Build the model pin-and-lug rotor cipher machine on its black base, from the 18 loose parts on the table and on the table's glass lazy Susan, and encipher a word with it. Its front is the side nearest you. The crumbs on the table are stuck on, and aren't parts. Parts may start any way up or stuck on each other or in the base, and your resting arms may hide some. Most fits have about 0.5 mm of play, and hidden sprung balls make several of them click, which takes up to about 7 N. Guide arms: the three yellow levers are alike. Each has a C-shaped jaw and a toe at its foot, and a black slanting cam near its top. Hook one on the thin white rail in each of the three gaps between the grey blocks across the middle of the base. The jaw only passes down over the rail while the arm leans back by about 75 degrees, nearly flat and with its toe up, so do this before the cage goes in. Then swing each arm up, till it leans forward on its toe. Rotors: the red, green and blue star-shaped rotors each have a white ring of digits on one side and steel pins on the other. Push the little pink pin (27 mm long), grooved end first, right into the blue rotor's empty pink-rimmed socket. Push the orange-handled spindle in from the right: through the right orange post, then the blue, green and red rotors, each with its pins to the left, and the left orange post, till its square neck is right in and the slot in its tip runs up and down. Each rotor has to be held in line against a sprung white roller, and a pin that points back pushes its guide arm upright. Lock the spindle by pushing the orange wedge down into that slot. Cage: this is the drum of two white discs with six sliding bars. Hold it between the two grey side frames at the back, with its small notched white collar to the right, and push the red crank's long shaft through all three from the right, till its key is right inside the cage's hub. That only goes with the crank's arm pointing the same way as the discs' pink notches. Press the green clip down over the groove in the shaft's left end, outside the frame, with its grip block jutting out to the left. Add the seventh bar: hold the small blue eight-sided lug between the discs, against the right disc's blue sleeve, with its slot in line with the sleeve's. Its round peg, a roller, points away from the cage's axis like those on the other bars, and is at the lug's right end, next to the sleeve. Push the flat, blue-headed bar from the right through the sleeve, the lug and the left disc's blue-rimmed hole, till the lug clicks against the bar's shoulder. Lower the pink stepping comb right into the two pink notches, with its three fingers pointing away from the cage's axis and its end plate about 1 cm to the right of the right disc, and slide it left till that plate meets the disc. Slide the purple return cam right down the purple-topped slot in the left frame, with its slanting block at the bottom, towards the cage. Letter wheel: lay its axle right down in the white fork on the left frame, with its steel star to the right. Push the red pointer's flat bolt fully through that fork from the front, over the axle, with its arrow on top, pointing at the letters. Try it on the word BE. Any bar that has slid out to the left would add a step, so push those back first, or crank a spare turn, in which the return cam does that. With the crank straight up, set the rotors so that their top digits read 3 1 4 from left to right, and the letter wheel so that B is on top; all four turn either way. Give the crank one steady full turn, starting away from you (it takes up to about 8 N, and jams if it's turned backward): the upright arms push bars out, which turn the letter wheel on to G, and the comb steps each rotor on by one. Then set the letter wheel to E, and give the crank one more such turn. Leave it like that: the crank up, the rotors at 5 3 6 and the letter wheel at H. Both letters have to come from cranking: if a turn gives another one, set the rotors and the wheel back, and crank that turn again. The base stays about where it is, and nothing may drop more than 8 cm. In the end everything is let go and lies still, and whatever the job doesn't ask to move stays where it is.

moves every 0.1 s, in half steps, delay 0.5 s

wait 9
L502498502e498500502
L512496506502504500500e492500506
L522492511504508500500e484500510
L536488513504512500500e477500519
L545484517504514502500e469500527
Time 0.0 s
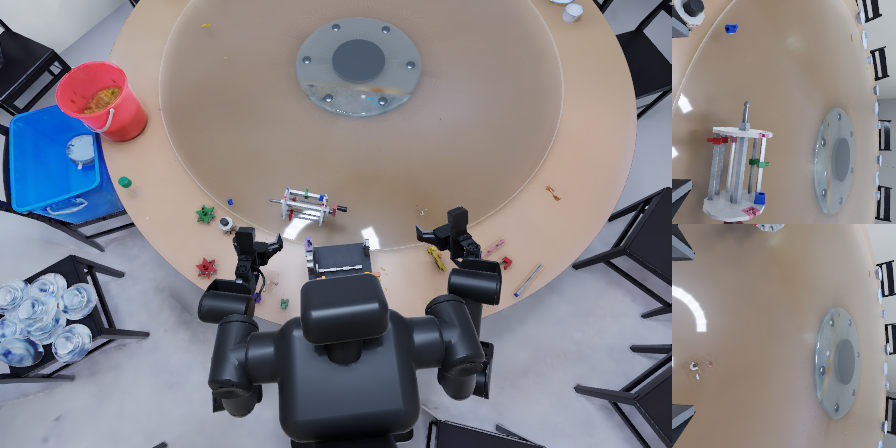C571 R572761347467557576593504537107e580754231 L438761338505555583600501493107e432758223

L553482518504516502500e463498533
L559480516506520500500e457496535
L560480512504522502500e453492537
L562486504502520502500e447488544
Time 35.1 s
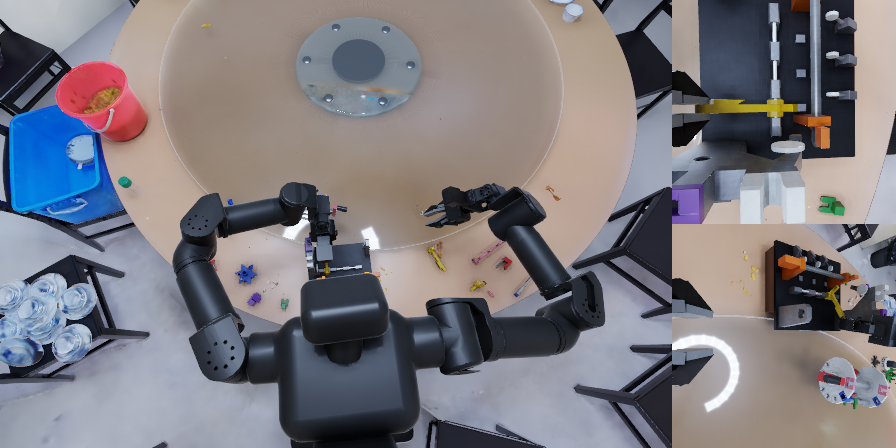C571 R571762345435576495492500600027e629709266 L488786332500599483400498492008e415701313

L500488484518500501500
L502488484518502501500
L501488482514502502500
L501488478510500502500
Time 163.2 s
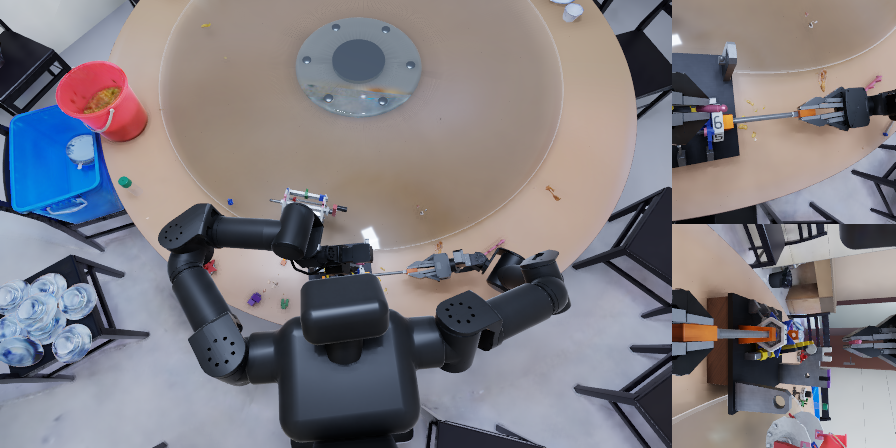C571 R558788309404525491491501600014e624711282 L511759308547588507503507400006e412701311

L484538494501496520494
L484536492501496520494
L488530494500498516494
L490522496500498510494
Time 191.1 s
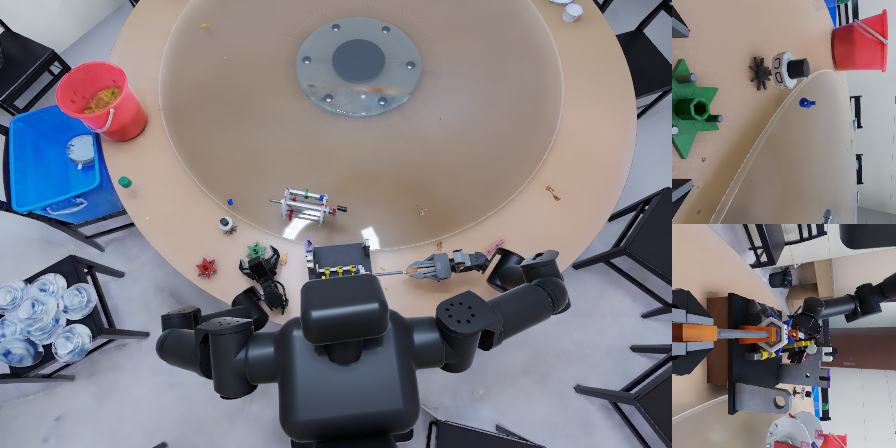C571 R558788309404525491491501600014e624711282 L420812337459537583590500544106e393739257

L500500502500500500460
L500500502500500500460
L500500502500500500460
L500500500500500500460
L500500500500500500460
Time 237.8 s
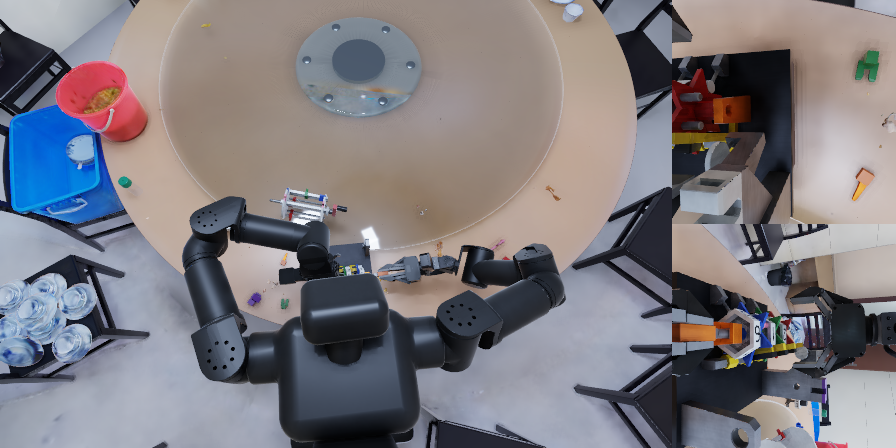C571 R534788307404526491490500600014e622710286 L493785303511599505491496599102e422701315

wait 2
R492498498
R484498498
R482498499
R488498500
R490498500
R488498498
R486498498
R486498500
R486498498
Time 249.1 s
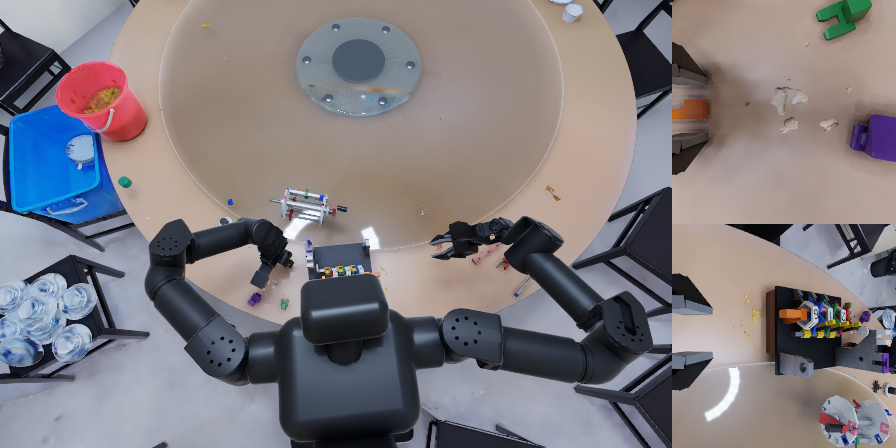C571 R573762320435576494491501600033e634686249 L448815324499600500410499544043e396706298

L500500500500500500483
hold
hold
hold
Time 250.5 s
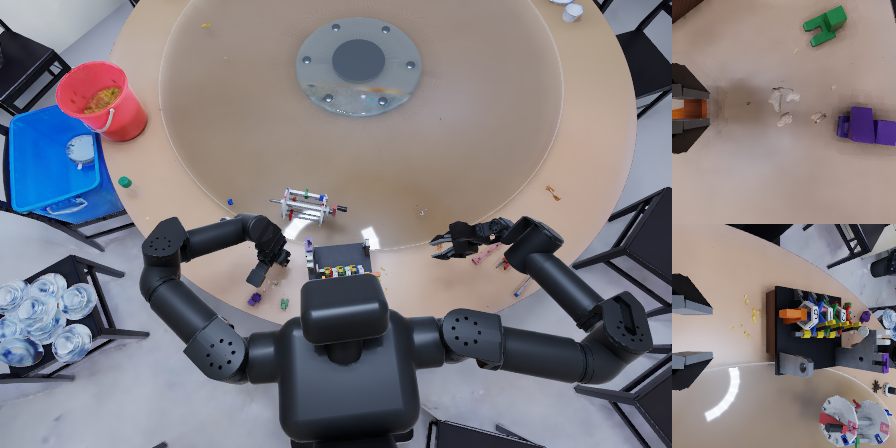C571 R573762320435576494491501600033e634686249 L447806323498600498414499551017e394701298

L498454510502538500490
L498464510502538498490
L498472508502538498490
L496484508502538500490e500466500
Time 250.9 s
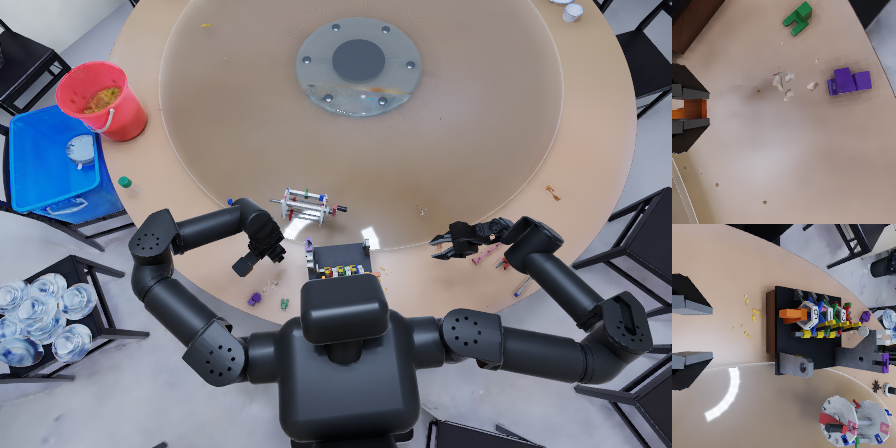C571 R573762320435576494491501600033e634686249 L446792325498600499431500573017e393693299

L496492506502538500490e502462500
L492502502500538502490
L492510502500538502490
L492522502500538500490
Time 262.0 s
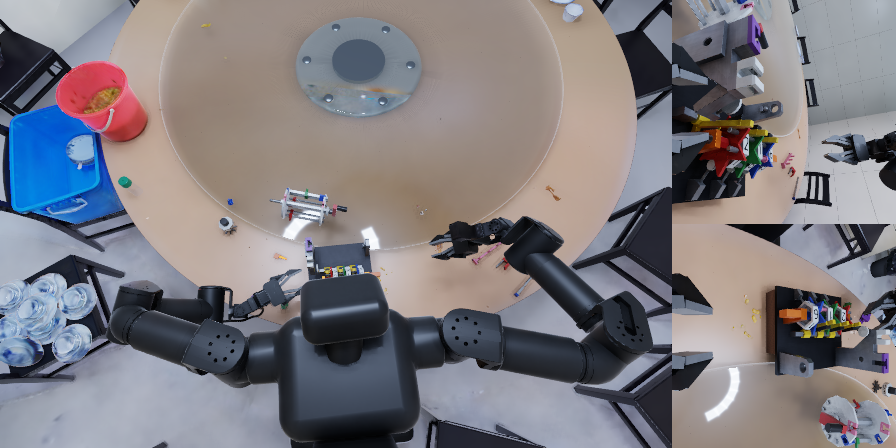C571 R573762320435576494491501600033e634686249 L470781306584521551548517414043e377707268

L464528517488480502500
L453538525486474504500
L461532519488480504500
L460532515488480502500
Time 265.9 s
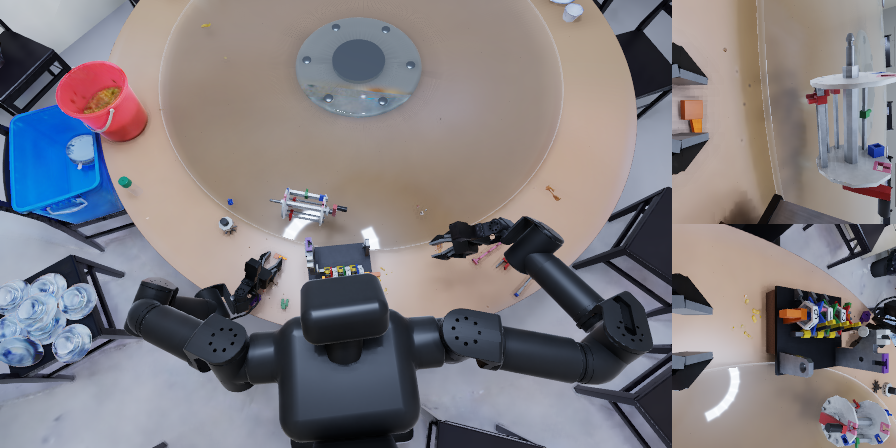C571 R573762320435576494491501600033e634686249 L440813330540549577589500454043e382716272

L500500500500502500460
L498502500500500500470
L498502500500500500483
L500502498500500500483
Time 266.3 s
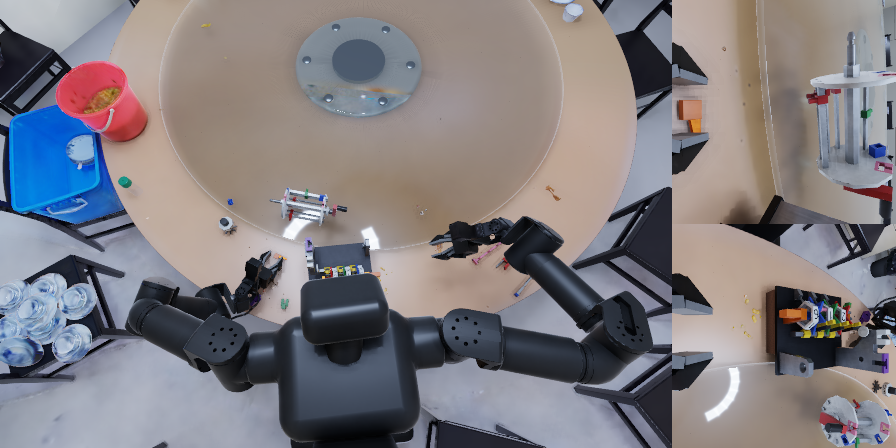C571 R573762320435576494491501600033e634686249 L440813331540549577589500454043e382716273

L500502498500500500483
hold
hold
hold
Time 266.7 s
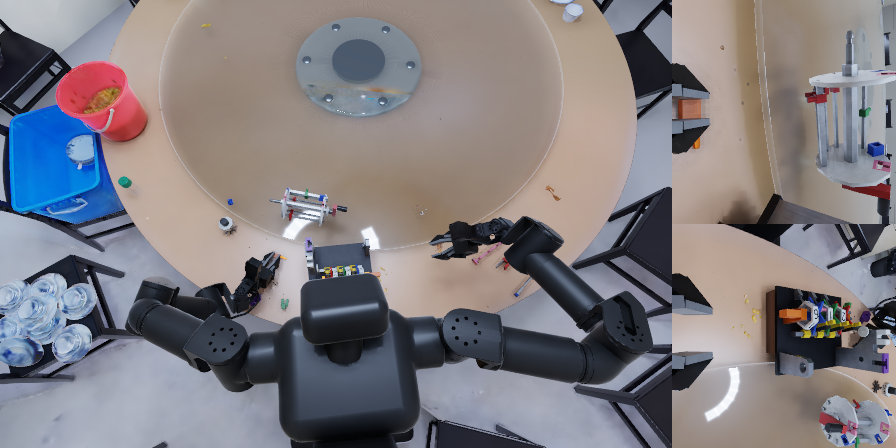C571 R573762320435576494491501600033e634686249 L440813331541549577588500453017e382716272

hold
L500482498
L500462498
L492442496496508510490
L486436494495516520490
L480436499495518522490
L480446497495518524490
L480454497495518526490
L482458497495520526490
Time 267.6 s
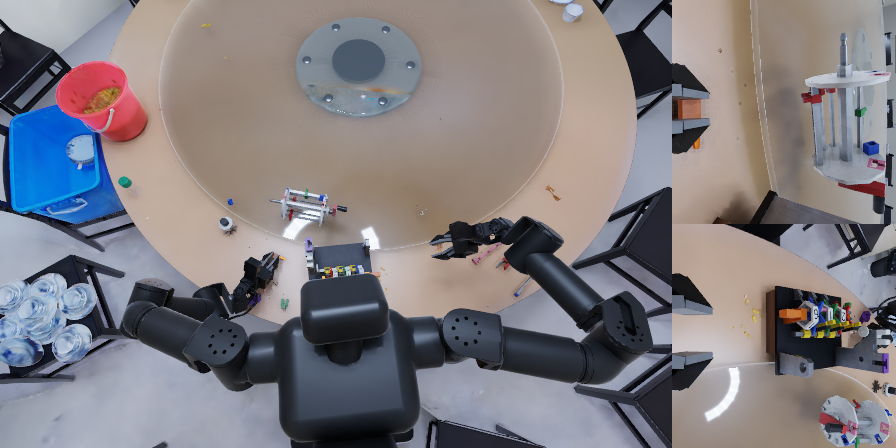C571 R573762320435576494491501600033e634686249 L440809329541551575587502451017e380712270

L482462499495520526490
L482464501497520526490
L482466503497520524490
L482470499495520526490
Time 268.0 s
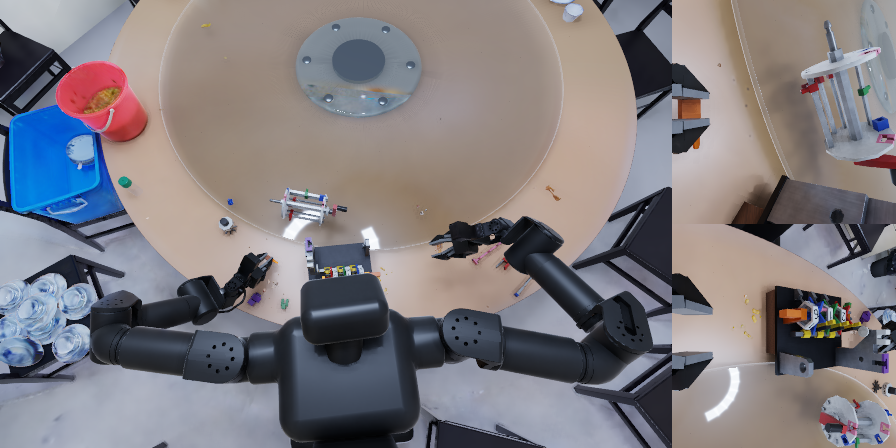C571 R573762320435576494491501600033e634686249 L435801326540565565578514439017e373699257

L482474497495522526490
L484478496495522526490
L480484495495520528490
L484486490493522526490
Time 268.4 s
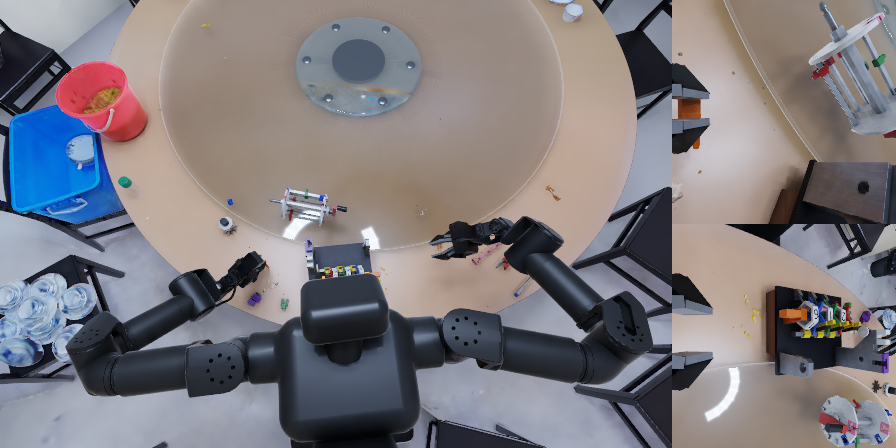C571 R573762320435576494491501600033e634686249 L429796323534577554563524426017e371697243

L486490488493522526490
L484492490493522526490
L486496488491522526490
L484498488491522528490
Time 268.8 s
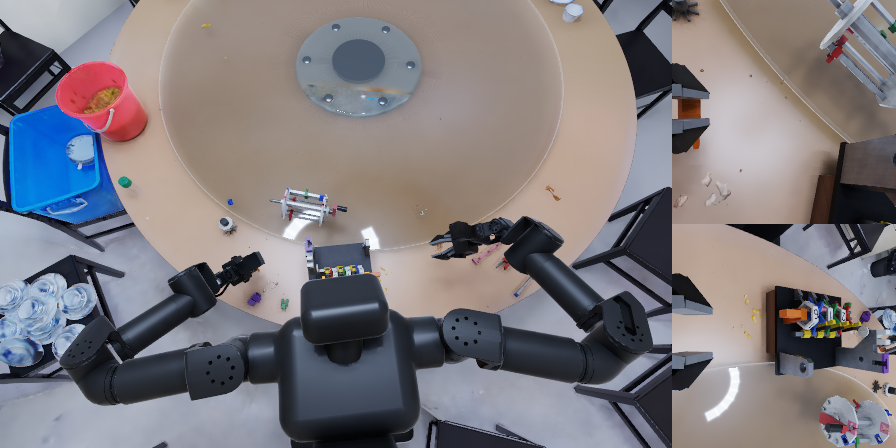C571 R573762320435576494491501600033e634686249 L424793321524586544545530416017e372697239

L486502486491524526490
L486504486491524526490
L483510482491522526490
L483514480491522526490
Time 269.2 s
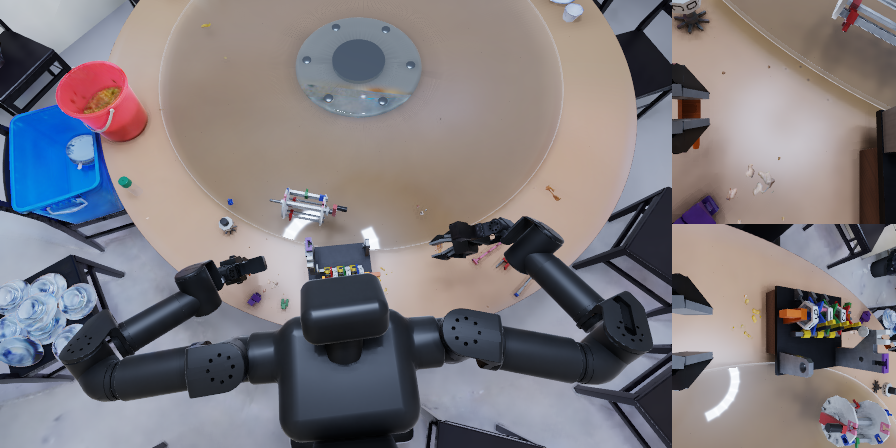C571 R573762320435576494491501600033e634686249 L418792318511593535525531408017e371696242

L481518479489522528490
L483518480487522528490
L481522481489522528490
L479526483489522526490e507516532
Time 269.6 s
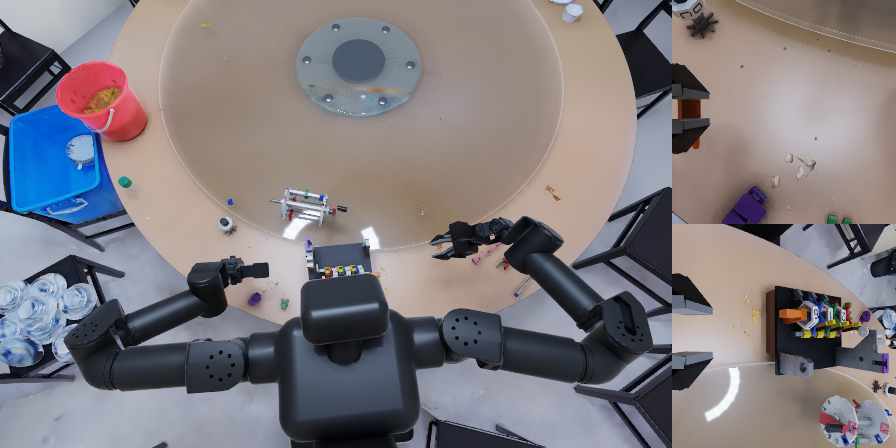C571 R573762320435576494491501600033e634686249 L413793316495596528503528404017e371695249

L477530479487522528490e509520534
L479532483489520526490
L492522486492514514490
L494520490494510510490
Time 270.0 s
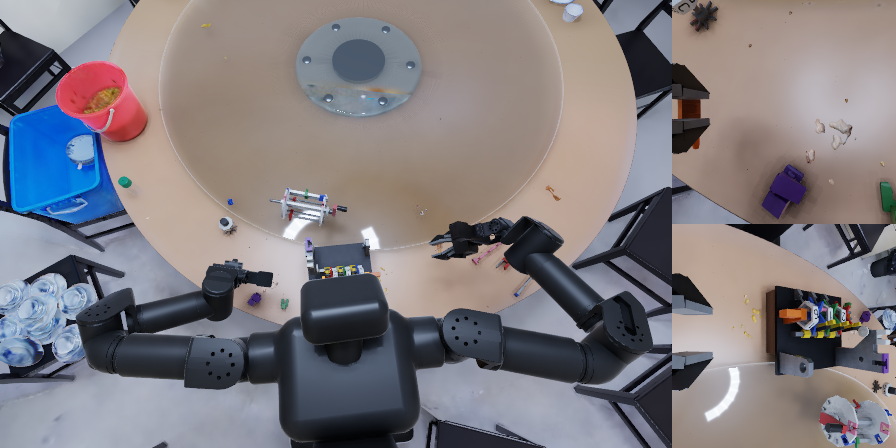C571 R573762320435576494491501600033e634686249 L408796313479595523483520404017e372696257

L494520492496508510490
L496520492496508508490
L496516492496506506490
L498512496498504504490
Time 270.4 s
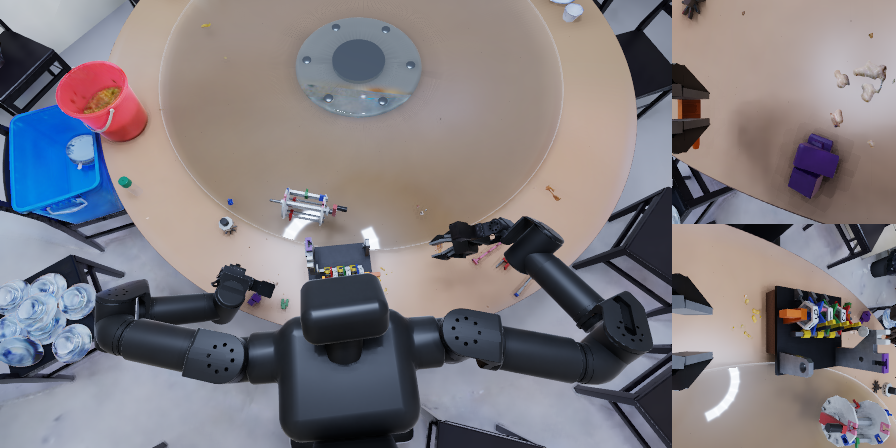C571 R573762320435576494491501600033e634686249 L404801310464591521467508406017e374699265

L498512496498504504490
L498512496498506504490
L498512496498506504490
L498510496498504504490
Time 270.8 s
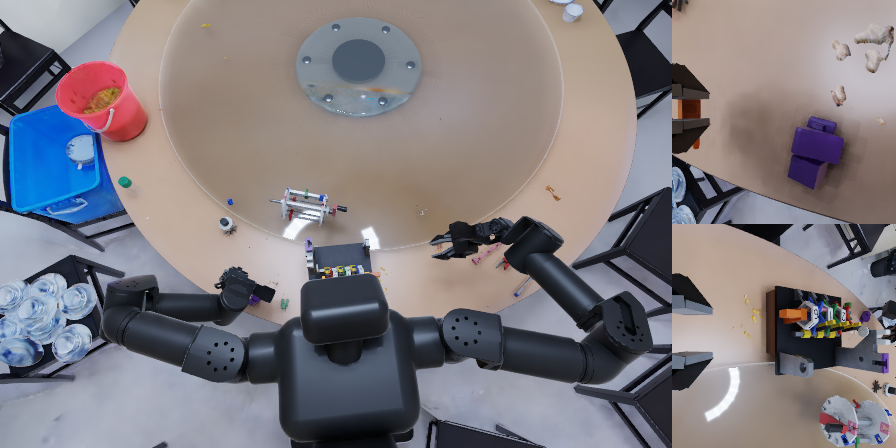C571 R573762320435576494491501600033e634686249 L402805309459589520462504408017e376701270

L502504498
hold
hold
hold
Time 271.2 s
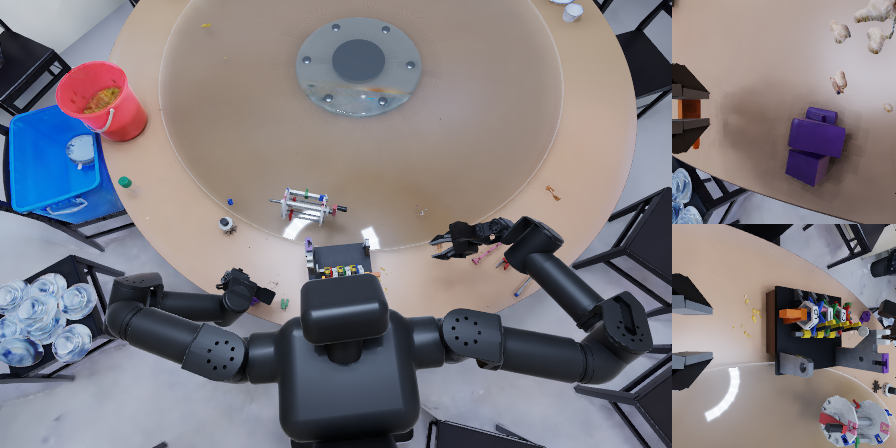C571 R573762320435576494491501600033e634686249 L401807308457588521459501409017e377702272

L502510500
L502518500
L502516502
L502508502
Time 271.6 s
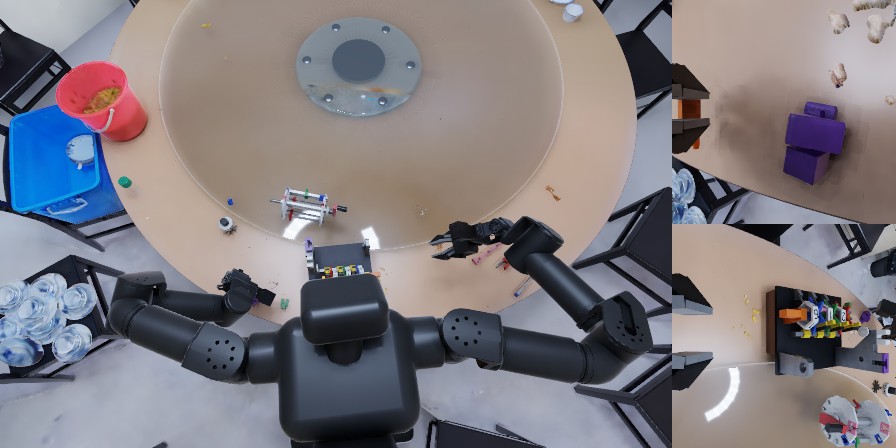C571 R573762320435576494491501600033e634686249 L401808308456587521458500409017e378703273

L502508504
L502510504
L502508504
L500508502
L502510504
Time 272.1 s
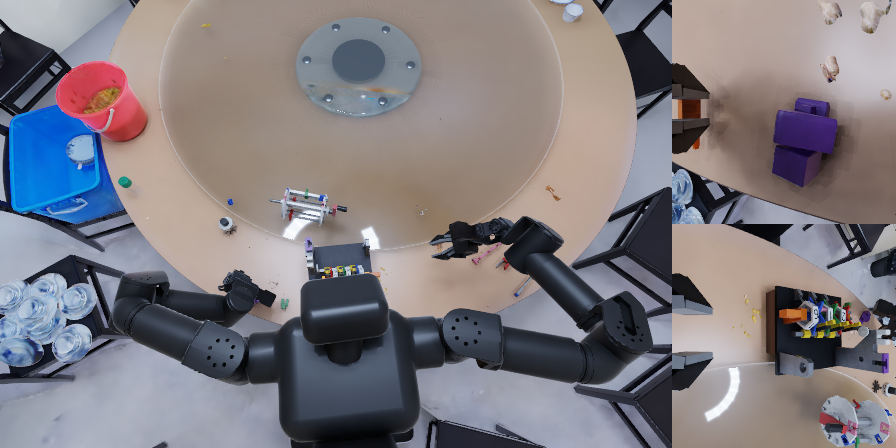C571 R573762320435576494491501600033e634686249 L401811307456587520458500409017e379705274

L502506504
L502502504
hold
hold
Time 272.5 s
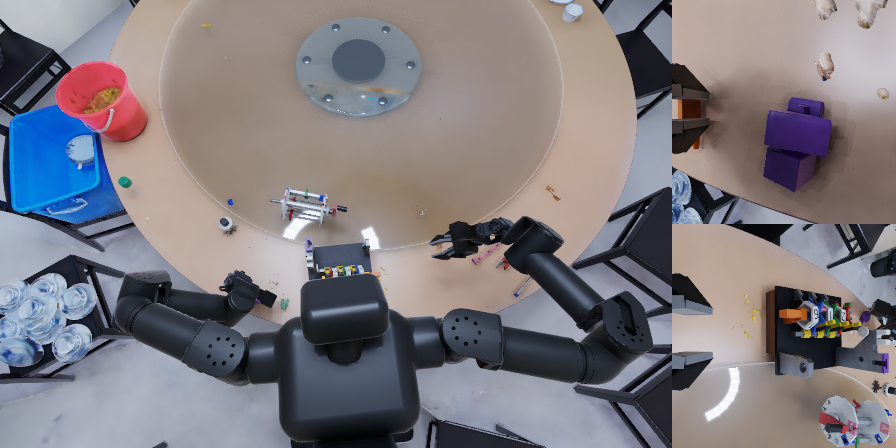C571 R573762320435576494491501600033e634686249 L401812307456587520458500409017e379706275

hold
L502502502500500498521
L502502502500500498521
L500500500500500500517
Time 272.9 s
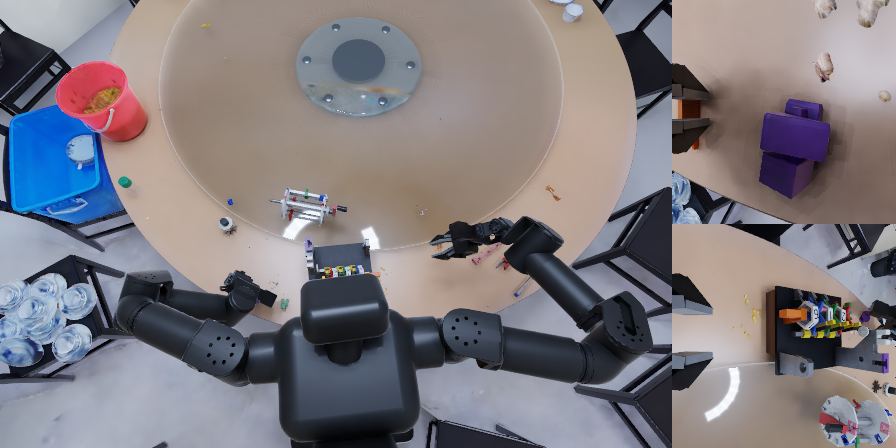C571 R573762320435576494491501600033e634686249 L401813307455587520458500409017e380706275

L500500500500500500505
hold
hold
hold
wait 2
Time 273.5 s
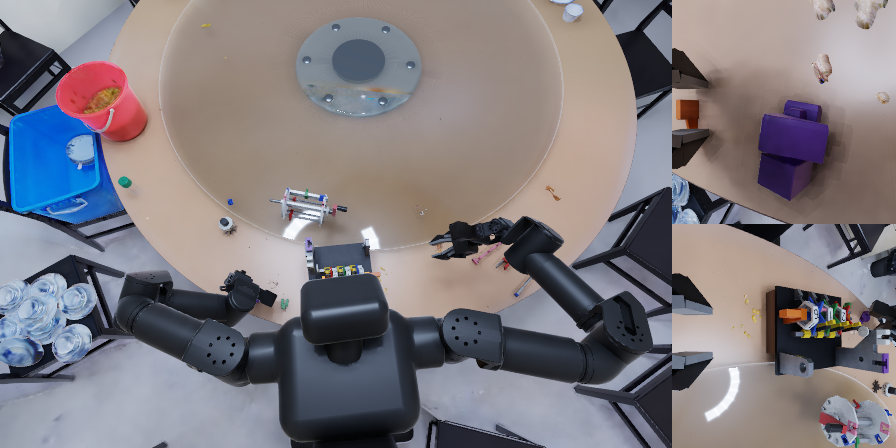C571 R573762320435576494491501600033e634686249 L401814308456587521458500409036e380706275

L508482498
L518466493
L522460491496506498500
L522460491490512496500
L510472500484520494500
L502486508478524493500
L494490514478524493500
L493490518480526493500
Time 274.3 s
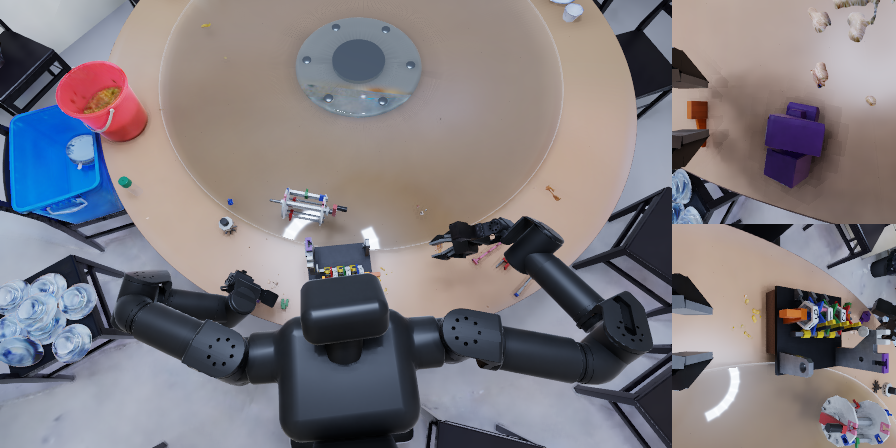C571 R573762320435576494491501600033e634686249 L404809307456588520457499410037e379704275

L492492516480526493500
L492494516480526493500
L492494516480526493500e498484498
L492496514478526493500e502486510
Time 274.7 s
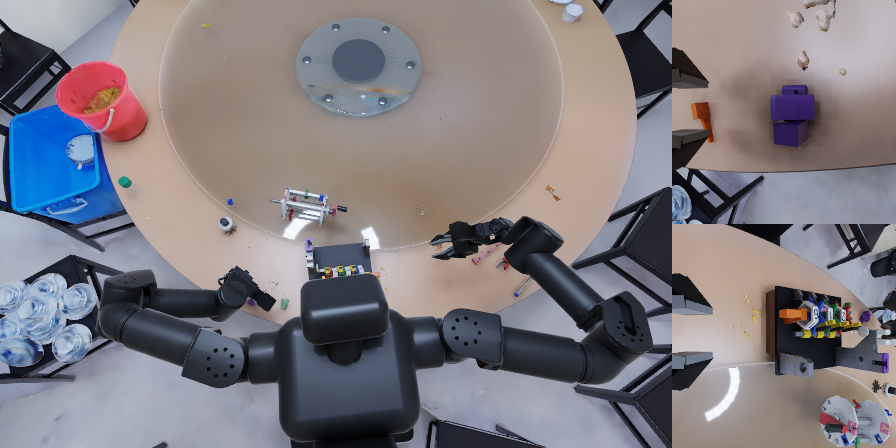C571 R573762320435576494491501600033e634686249 L407806305464592513443489419037e376696271

L492496516480524493500
L493494520480526493500
L492496516478526493500
L493496518480526495500
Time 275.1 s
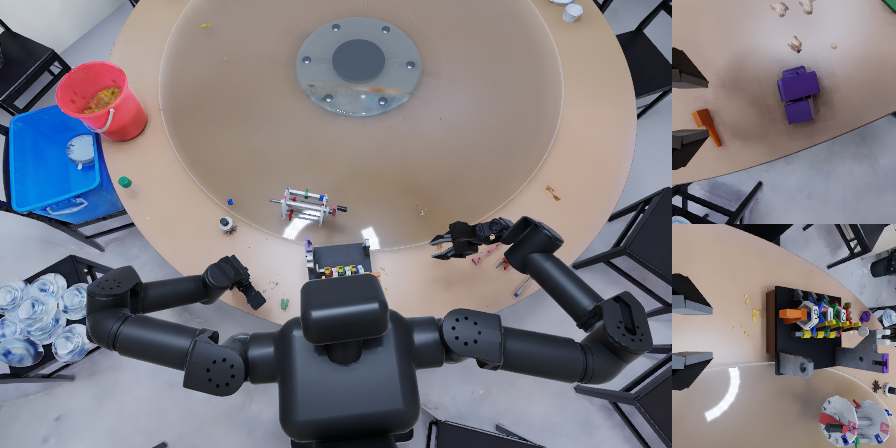C571 R573762320435576494491501600033e634686249 L407805307472596503427480435037e375690269

L492498516480528495500
L494500514478528493500
L492500512476526493500
L492500512478526493500
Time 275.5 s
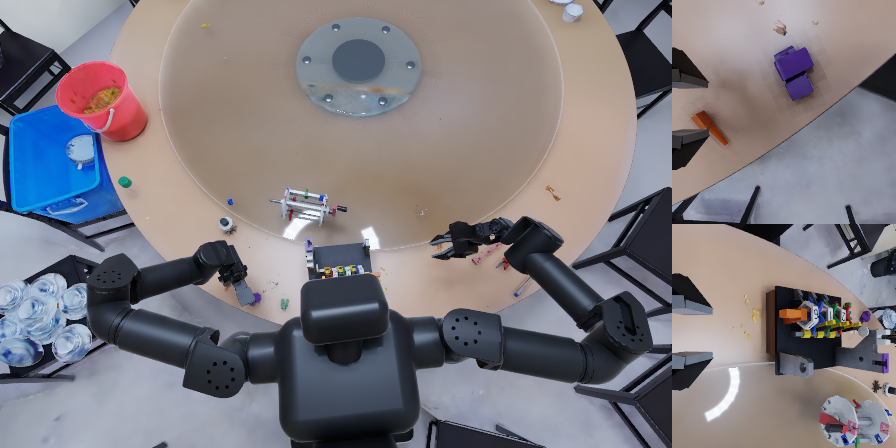C571 R573762320435576494491501600033e634686249 L406805308478597490414476454037e377687274

L494500512478528493500
L494502510478528495500
L494502512478528495500
L492502510476528493500
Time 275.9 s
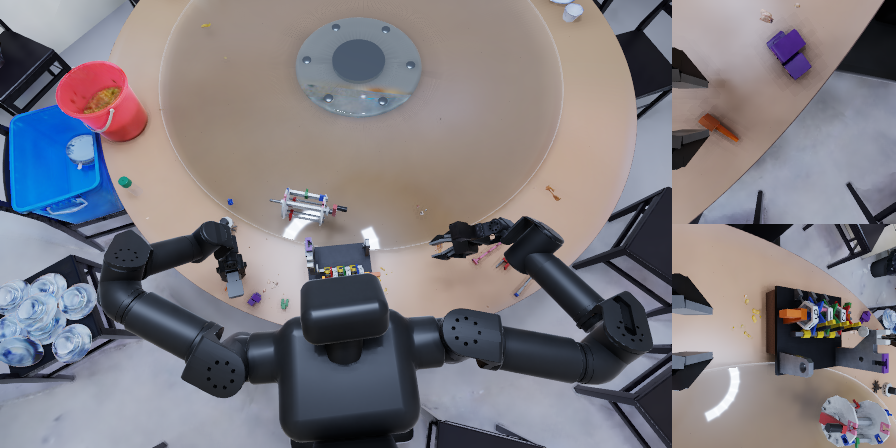C571 R573762320435576494491501600033e634686249 L406805310481596478406476477037e383684286

L494504510476528493500
L494504510478526495500
L496504508478526493500
L496506508478528493500
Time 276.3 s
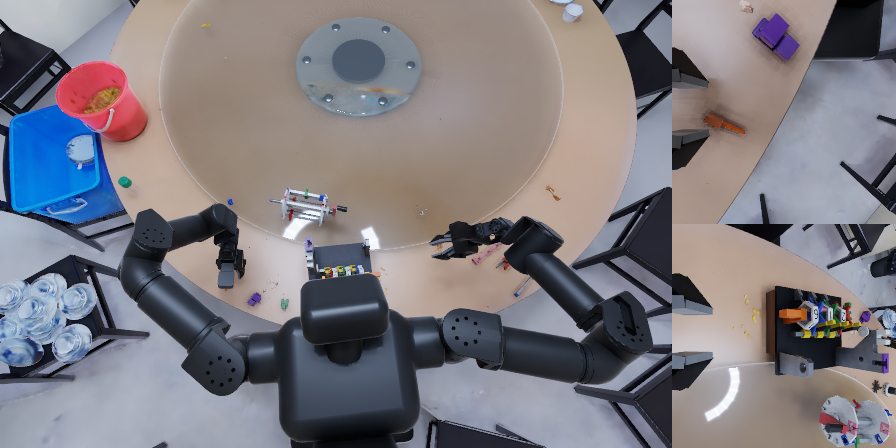C571 R573762320435576494491501600033e634686249 L405805311481592466402480501037e393686298

L498508506478528493500
L498510504478526493500
L500508502486516496500
L504506500496504498500e522500511
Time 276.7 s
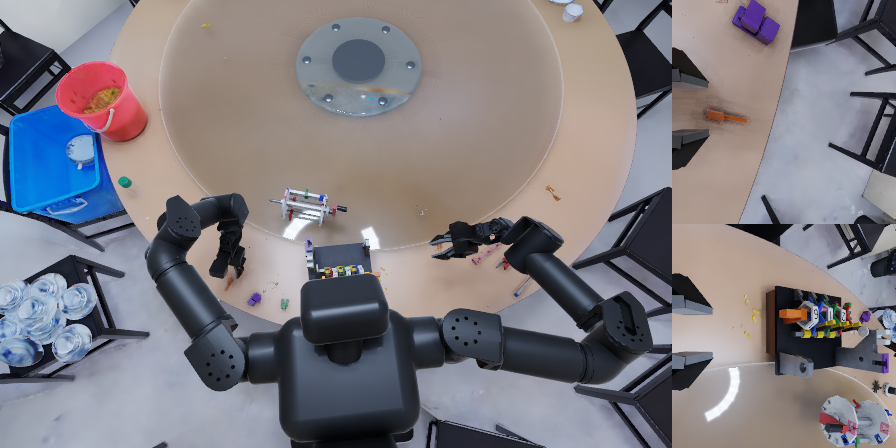C571 R573762320435576494491501600033e634686249 L403805312478586454404488524037e404692308

Le512492508
L492496502
hold
hold
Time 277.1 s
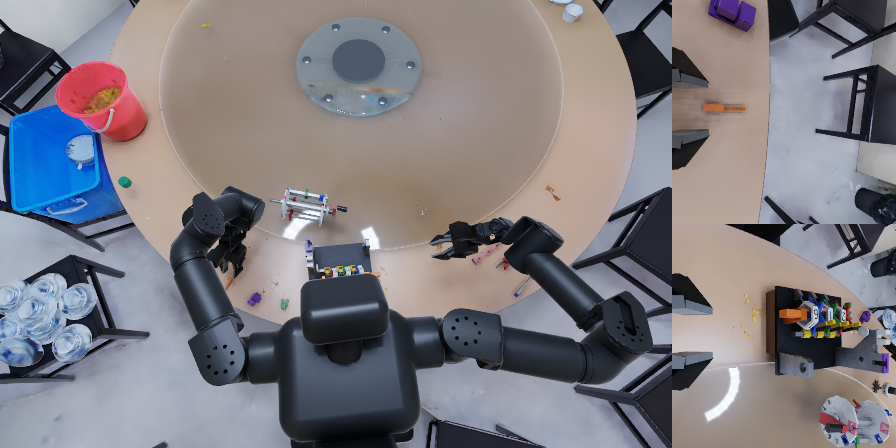C571 R573762320435576494491501600033e634686249 L402806313473579445409499542037e414699312

hold
L494512494
L492522486500502502500
L489524480
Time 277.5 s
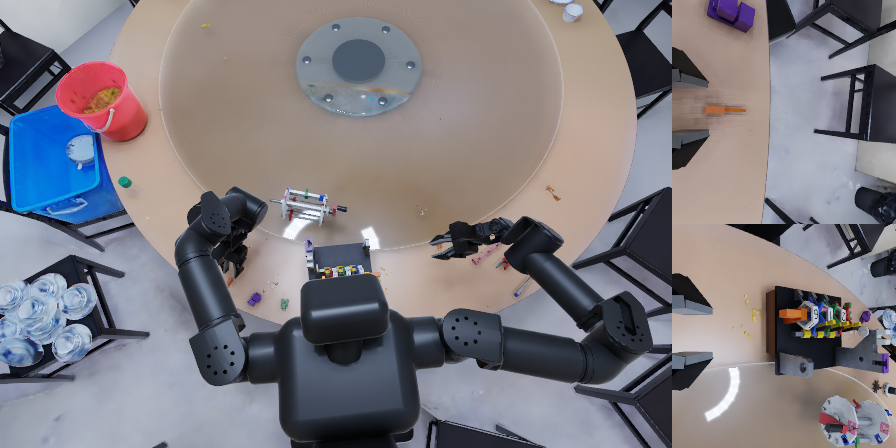C571 R573762320435576494491501600033e634686249 L403806313474579444409500542037e416699313

L494520484
L492516488500502500500e506502502
L494508494e508496506
L494504494
L496506494
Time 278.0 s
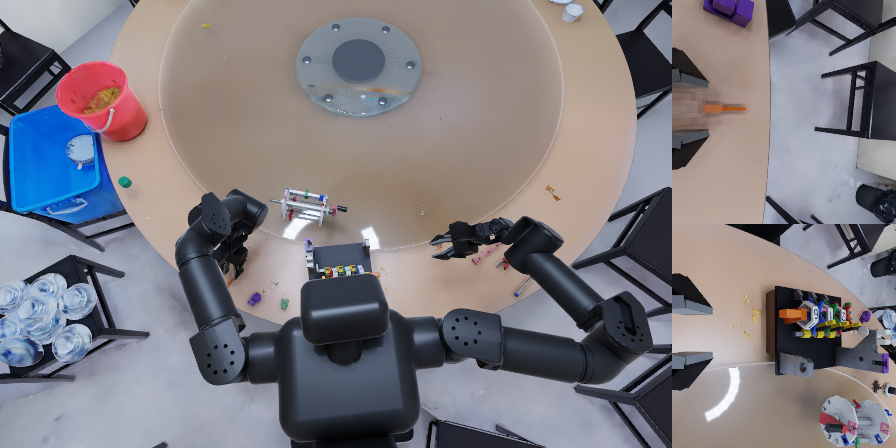C571 R573762320435576494491501600033e634686249 L402809311472579445410499544037e416700313

L496510492
L496510490
L494510490
L496506494
